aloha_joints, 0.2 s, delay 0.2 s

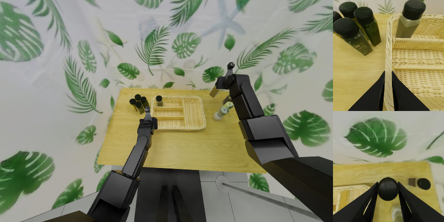R joints -25 23 12 -81 -24 -12 62, 670 -323 197, 64 -5 -77, -9 -100 -1, 44. L joints -9 -2 -19 96 0 19 -42, 482 132 71, 71 1 -70, 1 -100 0, 14. Torso joints 19. Base. Camera 217 26 642, 50 0 -87, 0 -100 0
[-0.149, -0.035, -0.324, 1.672, 0.000, 0.339, -0.729, 0.14, -0.439, 0.400, 0.207, -1.407, -0.419, -0.215, 1.088, 0.44, 0.019, 0.000, 0.000, 0.000]

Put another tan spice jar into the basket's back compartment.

[-0.149, -0.035, -0.324, 1.672, 0.000, 0.339, -0.729, 0.07, -0.439, 0.351, 0.311, -1.517, -0.410, -0.172, 1.133, 0.33, 0.019, 0.000, 0.000, 0.000]
